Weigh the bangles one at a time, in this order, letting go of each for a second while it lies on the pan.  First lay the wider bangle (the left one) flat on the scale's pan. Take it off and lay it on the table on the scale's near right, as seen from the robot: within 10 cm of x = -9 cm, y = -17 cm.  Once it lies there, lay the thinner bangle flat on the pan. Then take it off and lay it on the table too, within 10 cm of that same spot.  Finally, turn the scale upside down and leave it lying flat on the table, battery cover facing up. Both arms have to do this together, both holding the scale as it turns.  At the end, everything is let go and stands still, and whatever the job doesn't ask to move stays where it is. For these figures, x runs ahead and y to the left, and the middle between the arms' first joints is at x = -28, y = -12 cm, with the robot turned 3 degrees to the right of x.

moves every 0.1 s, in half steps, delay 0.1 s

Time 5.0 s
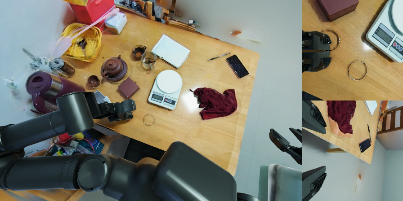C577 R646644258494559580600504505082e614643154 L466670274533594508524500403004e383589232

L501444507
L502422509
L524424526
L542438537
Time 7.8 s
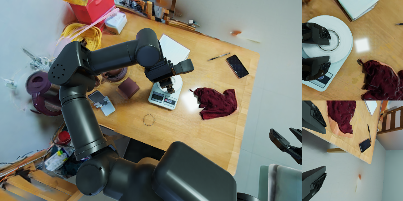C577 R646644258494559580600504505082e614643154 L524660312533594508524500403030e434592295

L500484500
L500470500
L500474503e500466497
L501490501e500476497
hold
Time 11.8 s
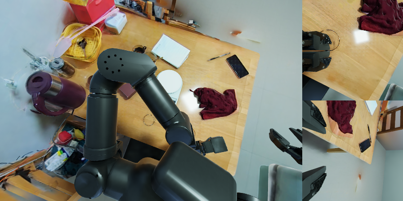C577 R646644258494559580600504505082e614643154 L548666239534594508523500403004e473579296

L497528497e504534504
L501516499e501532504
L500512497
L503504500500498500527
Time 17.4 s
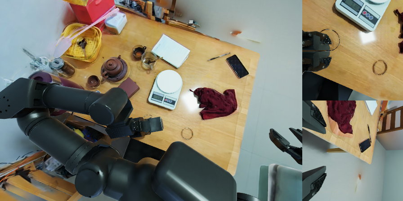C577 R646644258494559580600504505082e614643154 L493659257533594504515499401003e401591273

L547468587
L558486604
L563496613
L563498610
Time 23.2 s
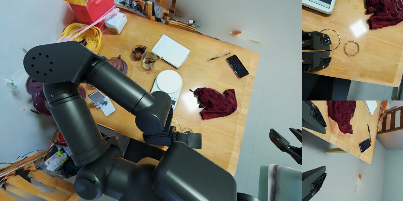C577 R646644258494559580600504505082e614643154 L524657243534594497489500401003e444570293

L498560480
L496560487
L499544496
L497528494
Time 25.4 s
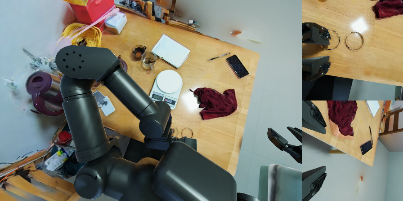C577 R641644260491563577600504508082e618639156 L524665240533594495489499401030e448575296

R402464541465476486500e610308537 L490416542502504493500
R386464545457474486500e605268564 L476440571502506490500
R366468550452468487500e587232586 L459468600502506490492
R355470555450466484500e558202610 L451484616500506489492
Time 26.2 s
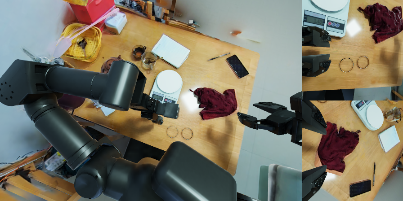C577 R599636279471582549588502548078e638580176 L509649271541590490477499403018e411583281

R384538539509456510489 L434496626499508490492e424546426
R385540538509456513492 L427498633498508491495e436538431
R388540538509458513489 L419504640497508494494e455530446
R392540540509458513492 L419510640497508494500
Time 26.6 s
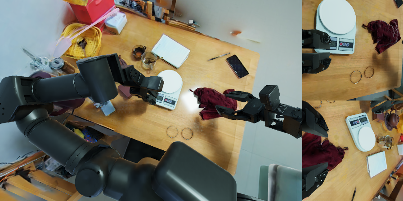C577 R573643290448573544566502575065e637574190 L497647298548587485469500405008e398592270

R388542544509458513489 L448530597497504494493
R386544548511458512492 L475544558496502496500
R406552537508468509493 L495548518
R429558530504480507500 L507546502
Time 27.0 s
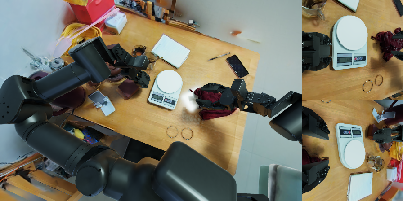C577 R551651299431566532542500591055e633573208 L491653312550585482467500406000e397595268

R458552520501492504500 L507530493
R475542512e493530534 L500514494
R491524505e501520513 L499504499
R496508501 L499504499
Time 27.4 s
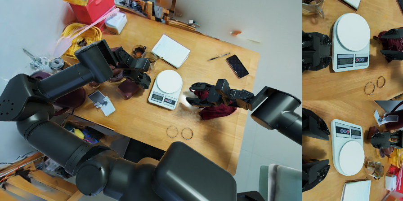C577 R545659301429564529538500592053e631576218 L492656312550585482467500406000e397595269

L499504499
L499504499
L499504499
hold
hold
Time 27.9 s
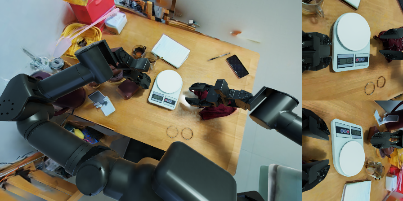C577 R545659301429564530538500592053e631577219 L492656311550585482467499406000e397596269

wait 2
R496512501 L500512500
R491522502 L501524499
R481542503 L503544497
R477556508 L504556496
R477550505 L506552495
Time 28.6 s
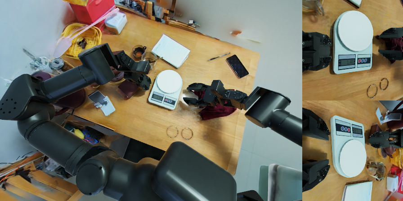C577 R541666303429564530538499592053e629580222 L493664312550585483467500406000e397597269

R481534503 L506538495
R484514504 L507518496
R487504504 L510506496
R493500504 L509500498
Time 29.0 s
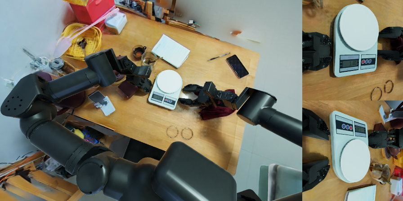C577 R538670304429564530538500592053e627582226 L494669311550585482467500406000e398598270

R494500503 L506500497
R493500501 L506500497
R493500501 L506498497
R496502501 L506498497
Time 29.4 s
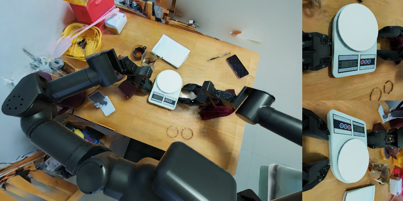C577 R537670304429564530538500592053e627582227 L494669311550585482467499406000e398598270

R496500501 L507498499
R494496500 L506498500
R493492501 L504498499
R490482501498502504500 L504496499
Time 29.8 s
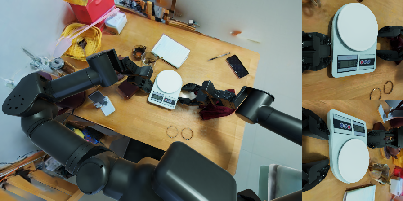C577 R537670304430565530539500592053e627582227 L495669310550585482467499406000e399598270

R489474502498504507500 L503496500
R486466502497504511500 L500498500
R487464501492504512500
R486462499487508515500 L501498499
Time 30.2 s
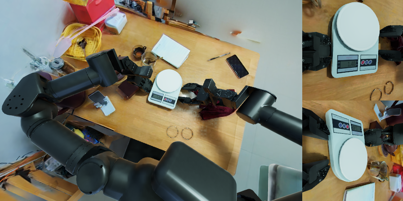C577 R537667305428563530542505591053e627582227 L494669311550585482467499405000e399598270

R490462501482510516500 L501498499
R487464501481506518500 L500498497
R487466504480504516500
R486472505478496515500 L499498499
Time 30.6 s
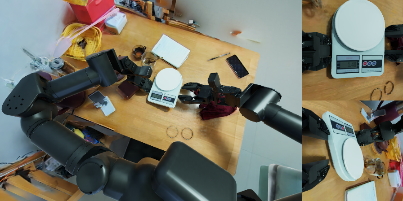C577 R535661304423558526546523586053e627581227 L494669311550585482467500406000e398598270

R484476504477486513500 L499498499
R490486507487490507500
R498494507
Re503508497
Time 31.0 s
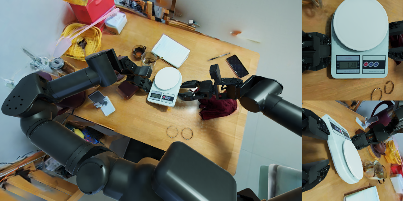C577 R533658305418556514539536585053e623580231 L494669311550585482467500406000e398598270

R497496500
R497496500
hold
hold
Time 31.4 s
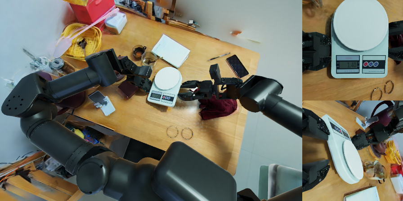C577 R533658305418555514539536585053e624581231 L494669311550585482467499406000e398598270

hold
hold
hold
hold
hold
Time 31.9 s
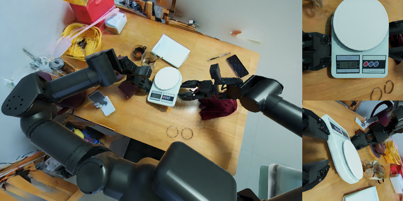C577 R533657305418555514539536585053e623581232 L494669311550585482467499406000e398598270

hold
R494498500490488504500 L500500500
R490496498480476508500
R491496508480472508500 L499502501
R493500510481470506500
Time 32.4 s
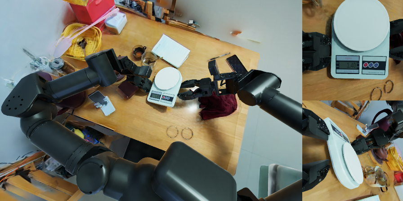C577 R531656303415553499527545585053e619582237 L494669311550585482467499406000e398598270

R497504508486470505500
R498506507487472504500
R493500501491482502513 L493502504
R483494496497490503513 L486502505
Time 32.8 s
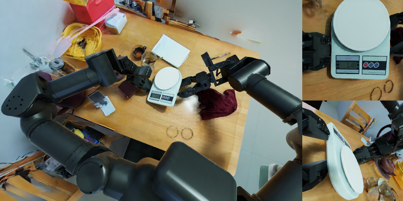C577 R529656303416548475507555583054e608585247 L494669311550585482466500406000e398598270

R482494487499494501525 L483502505
R484498482500498500519 L486502505
R486494488486508497515 L480484508
R487486498473516495508 L471466510
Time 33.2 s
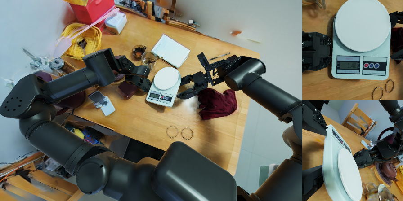C577 R525656301416546472505557582078e605585249 L491668311550585481466499406000e397598268

R487484509465524492500 L465442518
R489484515461530490500e483496511 L461430520
R488488519459538488500e493498504 L472426517482486495514
R483486523461546490500 L488430511458474493510
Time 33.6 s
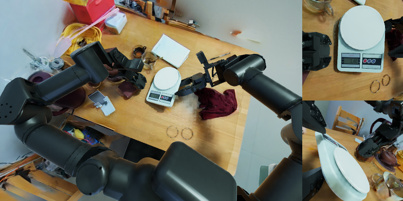C577 R522652303413544479525578558083e603583250 L484656313552583478469494405001e396596267

R486490526462552491500 L504434504444470489520
R493490531463558493500 L516436499442468488514
R499494531465564497490 L518440499440466488522
R502500528466568499490 L520444498440468488516
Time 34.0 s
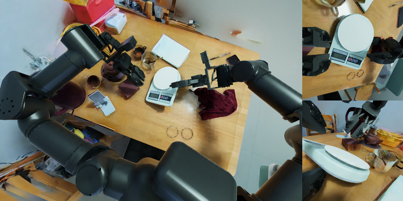C577 R519650310411545505545587519082e609583246 L487643312565564459488455411023e399594271

R505508517467562503481 L517446498440468488522
R500510506470556506485e559516446 L517448495438468489516
R505512493483530502478e541524462 L517448498438468489522
R505508482494506503483 L519448497438468489516
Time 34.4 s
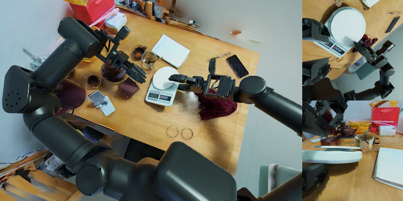C577 R521652314417548530545588484062e619584237 L491632311580537453500422438046e403594275

R506504492500498503469 L517450498438468489522
R509506495501498501475 L516450496438468489516
R506504497500500500473 L514452498441468489521
R504502499500500500479e509522492 L511454498441470489515
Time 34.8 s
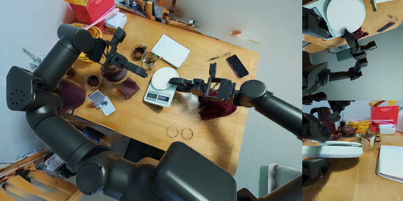C577 R521653312417547529544588485042e621587235 L495620310592511462503403477068e403596275

R503502500500500500479e512526492 L504470499456478491514
R503502500499500501479 L501482499470486495508
L499494499486492499500
hold
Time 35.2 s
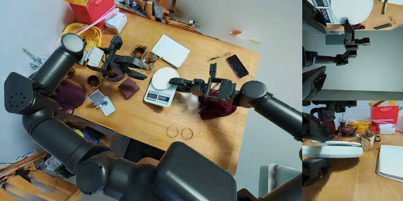C577 R522653312416546529544589484042e622589235 L496616309596500472500400500082e400597272

hold
hold
R500492500 L501502499
R500482500 L504502499
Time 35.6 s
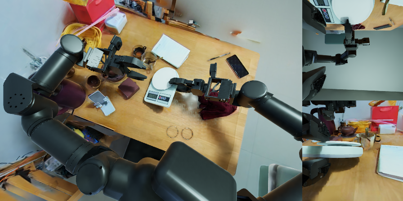C577 R522653312417547529544588484042e623589234 L496616309596500472500400500082e399597271

R503460497 L510500496
R504440496503500503490 L514500495
R516422485506500516490e531508460 L519500494
R527416473509498527490e540522446 L519500494
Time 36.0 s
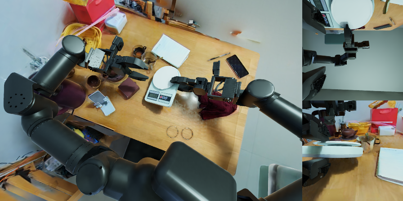C577 R524643310415544529542590486042e625588230 L499616309596500472500400500082e399597271

R537422466510498532490 L520500492
R536424462511496533490 L520500492
R538428462510496532490 L520500492
R538430462510496532490 L520500492
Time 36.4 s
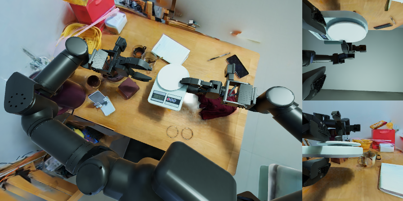C577 R531631304408525530524597492042e632591221 L502616308596500473500400500082e399598271

R537430463509496530490 L520500492
R537434463509498530490 L520500492
R528450477506500521490 L514500495
R518466484505500514490 L510500496
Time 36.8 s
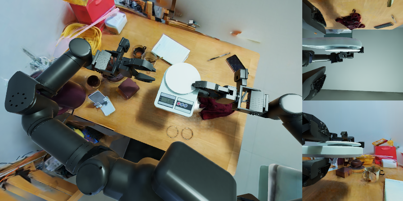C577 R538619297404505529505600498042e635593213 L506616307596500472500400500082e400598272

R505478490504498507490 L506500497
R503488497 L503500497
R500494500
R499494501
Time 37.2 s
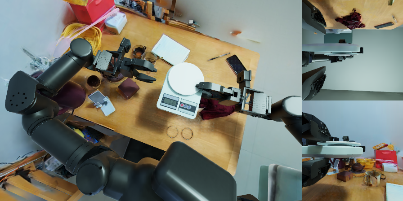C577 R540616295404501528501600500042e636594211 L507615306596500472500400500082e400598272

R499492501
R499492501
R499492501
hold
hold
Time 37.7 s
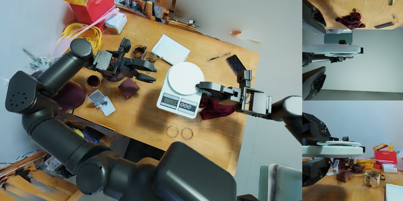C577 R540616296404501528501600500042e636594211 L507616306596500472500400500082e400598272

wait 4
L511500498
L523500492
L540500487500502500492
L550500484500500500492
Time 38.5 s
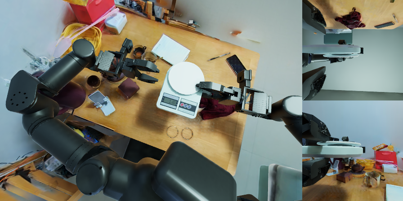C577 R540615296404500528500600500042e636594211 L511616305596500472500400500082e401598273

L554500482500500500489
L550500481499502499492
L537500487499502499493
L524502491
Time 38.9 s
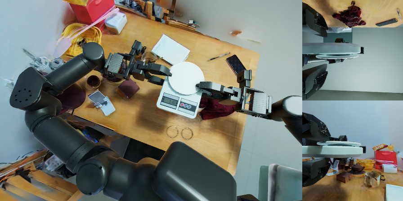C577 R540615296404500528500600500042e636594211 L520615302596500472500400500071e402598275

L511504498500498500460
L503502497500500500460
L497502500500500500460
L497502503500500500475
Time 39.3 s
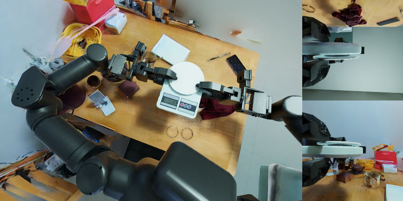C577 R540615296404500528500600500042e636594211 L523615301596500471500400500041e403598275

L499502501500500500480
L499502501500500500480
L499502501500498500480
hold
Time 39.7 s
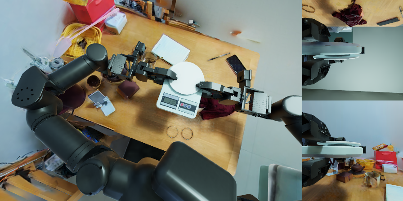C577 R540615296404500528500600500042e636594211 L523615301596499472499400500041e403598275

hold
hold
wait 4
R500500500504500499490 L500500503506500500490
R500500500511500498490 L500500503511500498490
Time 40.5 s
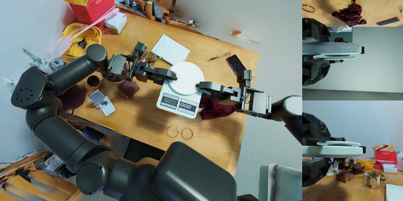C577 R539616296404500528501600501042e636594211 L522615301596500472499400499041e402598275

R501500499526500493490 L499500501526500493490
R500500497537500490490 L500498500539500489490
R500498497553500484490 L500496500554500485490
R499498499564500481490 L499496501564500481490
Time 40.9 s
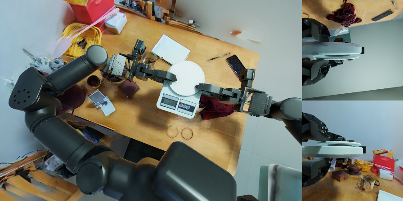C577 R540616296404500528507597522042e637594209 L523616301596500472493403478041e401598274

R499496499575500478490 L497494500576500479490
R499498496580500478490 L497496497582500476490
R499498496582500476490 L497496497584500477490
R499500496580500478490 L497498497582500476490
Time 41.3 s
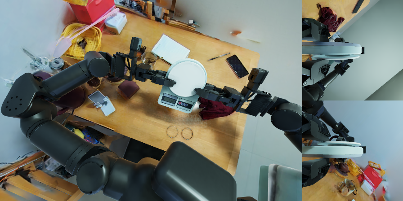C577 R540615296404500528521569569042e638596204 L523615301596500471479431431041e398598269

R499500499582500476490 L497498497582500476490
R499502499582500476490 L497500494582500476490
R500502497580500478490 L497502494582500476490
R500504497580500478490 L497502494582500476490
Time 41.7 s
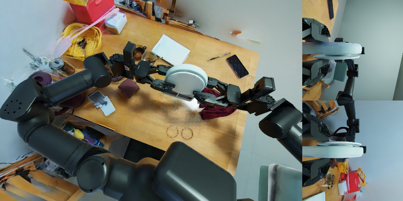C577 R540615296404501528528505596042e638600202 L522614300596500472472495404041e395600266

R500504500580500478490 L499504496582500476490
R501504501580500478490 L499506499582500476490
R501504501580500478490 L499506499582500476490
R501504501580502478490 L499504499580500478490
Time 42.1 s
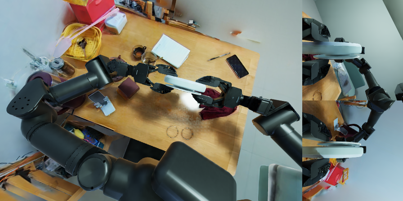C577 R539615295404501528524452584042e638603204 L522614300596500472475548416041e397602267

R503502503580502478490 L500504500580500478490
R504498504583500478490 L503500500582502476490
R504498504576500479490 L501500501577502478490
R506496503570500482490 L503500500570502479490
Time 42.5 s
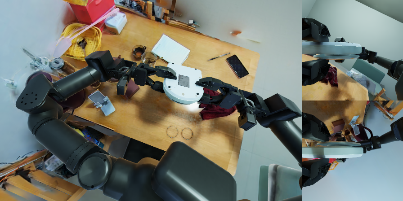C577 R539616295404501528510407537042e636606208 L521616299596500472489592463041e400604272

R504496502557500485490 L503498500559500484490
R504494502546500488490 L501498499547500486490
R503496503531500493490 L500498500533500491490
R501496501519500497490 L500498500520500495490
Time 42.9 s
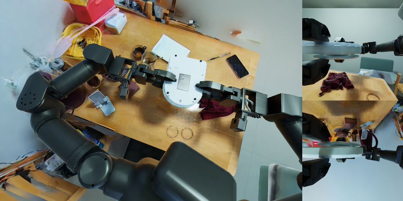C577 R539616295404501528500400504042e636606209 L522616299596499472499600496041e401604273

R501498501507502499490 L500498500510500499536
L501498499503500500536
L503498500501502501531
R496498496 L504498499501502501515
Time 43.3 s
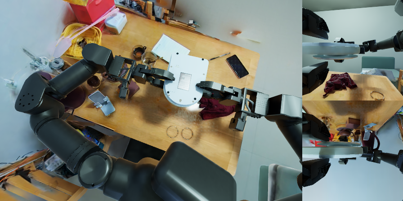C577 R540616296404501529499400501042e636606208 L521616299596500472500600499072e401604272

R497498497 L504498499503500500505
R497498497 L503498497
hold
hold
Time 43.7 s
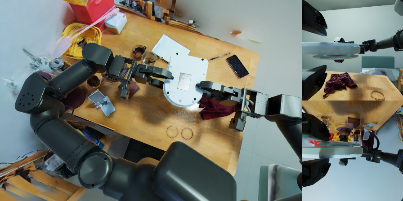C577 R540616296404501529500400501042e636606208 L522616299596500472500600500077e401604272

hold
L468500510
L434500520
R500512500 L408480533
R500526500 L398458534
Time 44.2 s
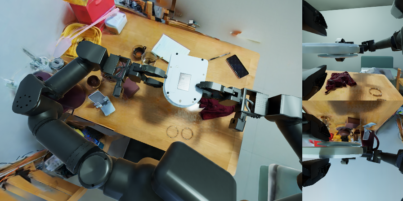C577 R539616295404500528500400500042e636607208 L511615302596500471499600500077e399602271

R496546501499502499490 L421456529501498499506
R494558503499504496490 L450470522501498499506
R476570503493508487490 L478486509500500500505
R457572504488514478490 L493494504
